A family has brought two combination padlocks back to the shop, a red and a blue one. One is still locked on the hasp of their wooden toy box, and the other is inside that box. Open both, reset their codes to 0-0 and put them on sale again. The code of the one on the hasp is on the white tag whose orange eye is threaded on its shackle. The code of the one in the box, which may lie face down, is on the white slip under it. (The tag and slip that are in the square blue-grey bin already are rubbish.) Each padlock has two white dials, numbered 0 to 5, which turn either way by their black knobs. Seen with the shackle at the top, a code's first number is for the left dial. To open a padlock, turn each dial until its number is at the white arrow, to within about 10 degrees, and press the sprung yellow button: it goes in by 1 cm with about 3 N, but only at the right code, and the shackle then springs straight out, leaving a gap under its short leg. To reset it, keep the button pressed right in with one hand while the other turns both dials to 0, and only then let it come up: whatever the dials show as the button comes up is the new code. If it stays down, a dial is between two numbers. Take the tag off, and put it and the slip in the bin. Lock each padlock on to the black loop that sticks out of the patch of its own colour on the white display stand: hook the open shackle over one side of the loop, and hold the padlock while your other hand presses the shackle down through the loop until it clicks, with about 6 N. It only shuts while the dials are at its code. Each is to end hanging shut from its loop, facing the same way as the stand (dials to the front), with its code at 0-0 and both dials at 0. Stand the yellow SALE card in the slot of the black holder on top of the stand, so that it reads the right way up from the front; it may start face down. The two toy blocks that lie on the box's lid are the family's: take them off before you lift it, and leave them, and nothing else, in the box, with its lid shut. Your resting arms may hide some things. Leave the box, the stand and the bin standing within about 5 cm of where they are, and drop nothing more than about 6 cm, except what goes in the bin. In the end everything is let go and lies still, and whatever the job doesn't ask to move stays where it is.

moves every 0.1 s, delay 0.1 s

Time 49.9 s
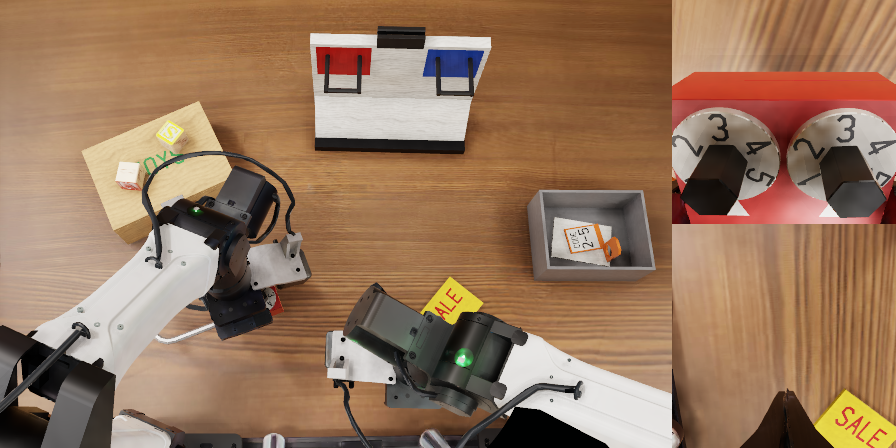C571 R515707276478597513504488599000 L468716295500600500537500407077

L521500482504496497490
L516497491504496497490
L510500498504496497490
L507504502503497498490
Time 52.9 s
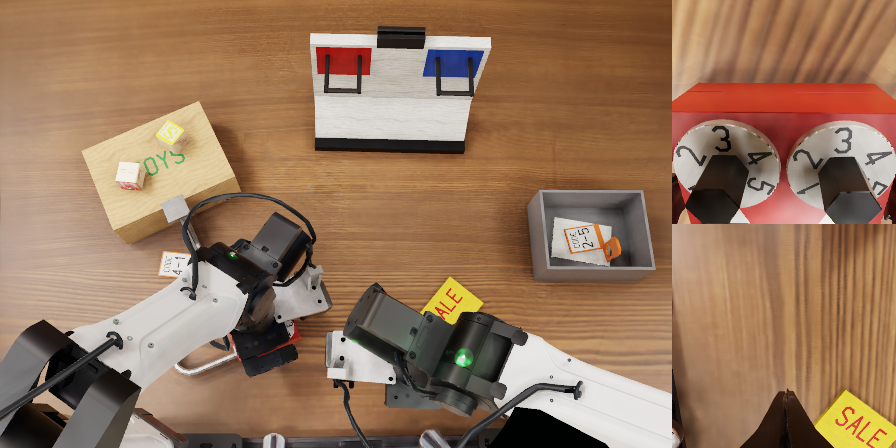C571 R515707276478597513504488599000 L473725290502600502540501408091

hold
L501486505501500499500
L504472509504500498500
L506458513506500496500
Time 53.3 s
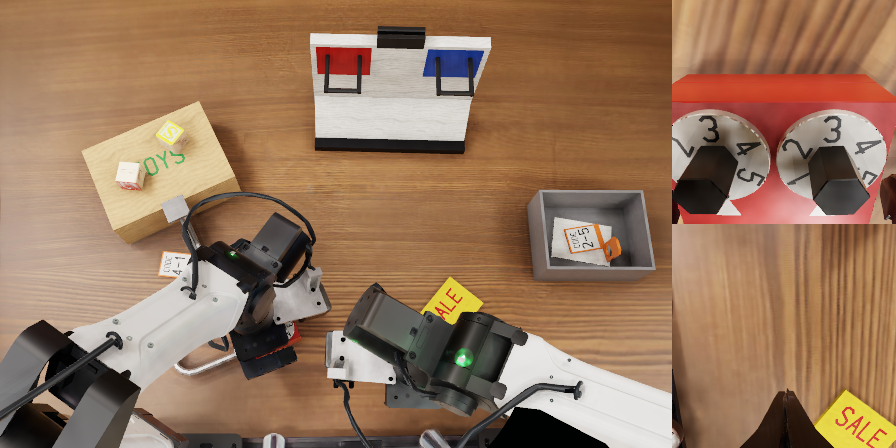C571 R515707276478597513504488599000 L473722288500600499540499408091

L506451515507499496500
L505463513506499497500
L504470523509498495460
L502472531511496494460
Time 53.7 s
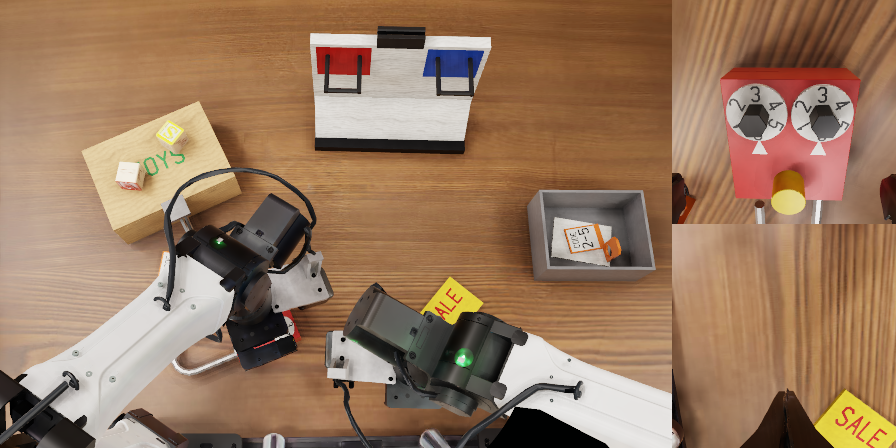C571 R515707276478597513504488599000 L474710292504600505540503409070

L500473531510496495460
R494502503499498498540 L500474536511496495460
R487505505499497497540 L500477540512496495460
R482507507500496496540 L500477544512496494479
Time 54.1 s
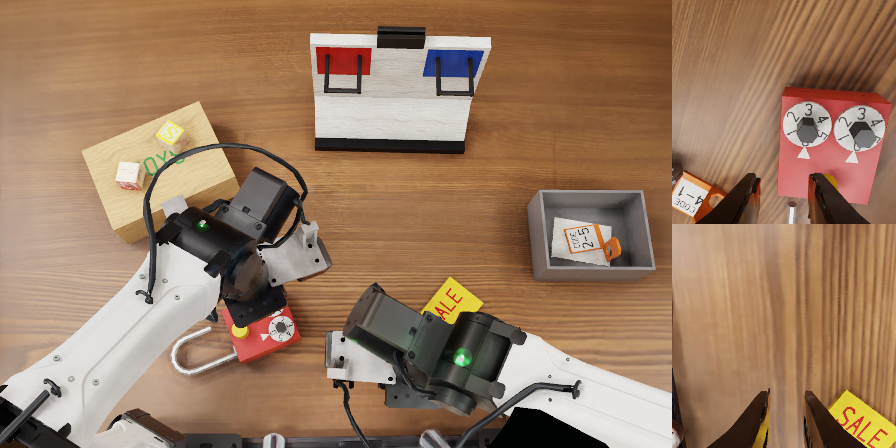C571 R514709276481598511502489599043 L475703303509598517547511412001

R471507511501494496540 L500475543512496495500
R464508514501492494540 L500472540512496495500
R461512517501491492523 L500469540512496495500
R470508514502493494508 L499475531509497496500
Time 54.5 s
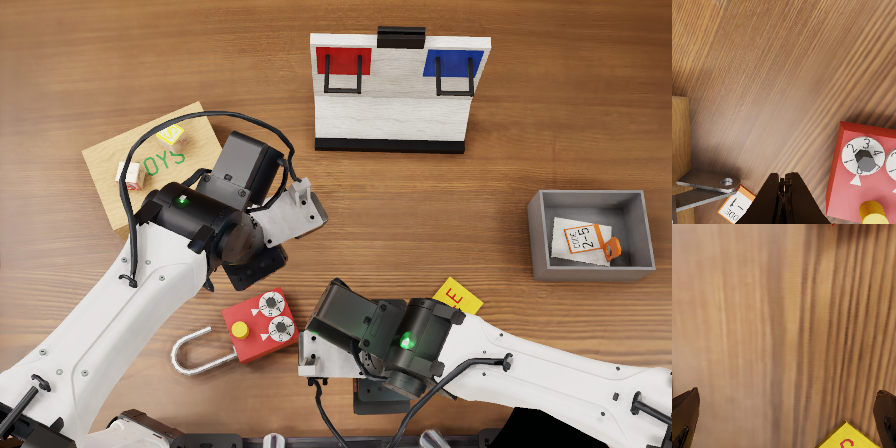C571 R505714278487599507495492600088 L475695314513595528552517416000

R470504515503492494500 L499475530509497497500
R466501516503491493500 L500472532510497497500
R461502518502489491500 L500466537512496496500
R471503515502491492500 L498473530510497497500
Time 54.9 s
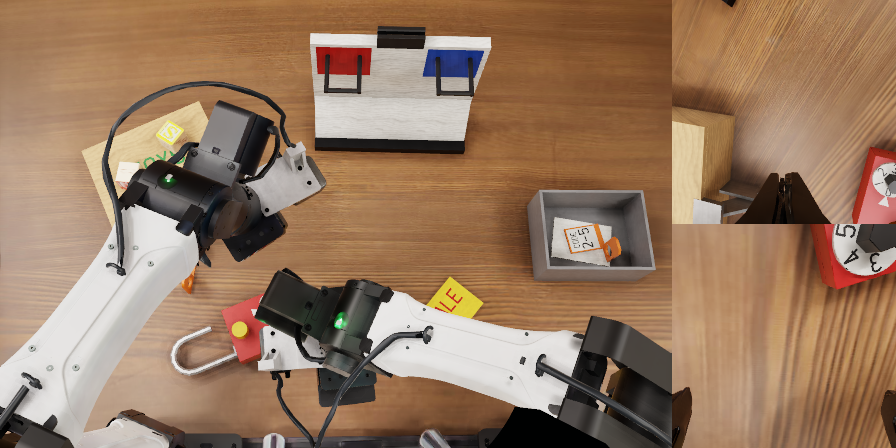C571 R496716281495600506486494599090 L476687323516591537556523420000

R471499515502491492500 L497472528509497497500
R468496516502490491500 L497469529509496497500
R460495518502489491500 L498462534510496496500
R470498515502491493500 L497471526508496497500
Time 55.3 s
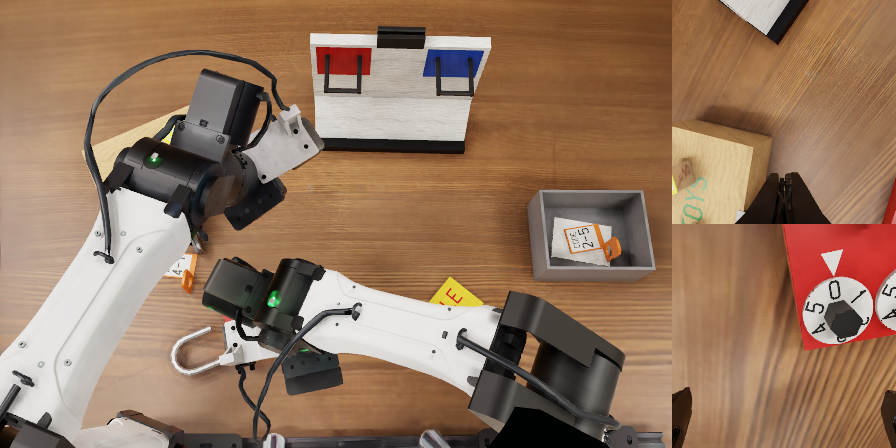C571 R486715285504600504477497597090 L476678331518587546559528424000

R470495515502490493500 L497473523507496498500
R469491515502489491500 L497473523507496498500
R465491517502489492500 L496471524507495498500
R473505514502491495500 L494475520506495498500
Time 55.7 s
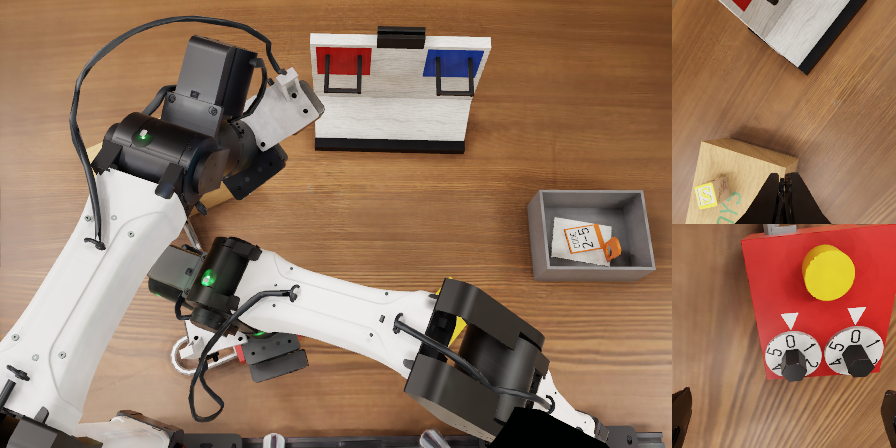C571 R476712288513599504468500595090 L477670337520582553561532428000

R483516511502494496500 L494482516504496499500
R492518507502496496500 L493488512503496500500
R497517505502497496500 L493495508501497501500
R500514503502498497500 L493499505500497501500
